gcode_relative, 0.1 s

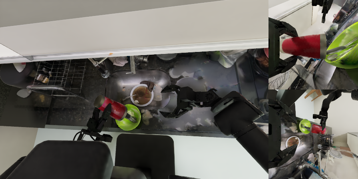R 316 -153 185, 7 85 -53, 100 -8 1, 94. L 319 115 194, 92 -38 5, 34 72 -60, 76. Camera 165 -166 876, 30 19 -94, 5 -98 -18

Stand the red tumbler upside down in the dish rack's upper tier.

T1 G91 G1 X0.0 Y0.0 Z0.0 A0.0 B0.0 C0.0 S94.6
T2 G91 G1 X2.1 Y4.3 Z14.1 A1.4 B-0.6 C-0.1 S54.1
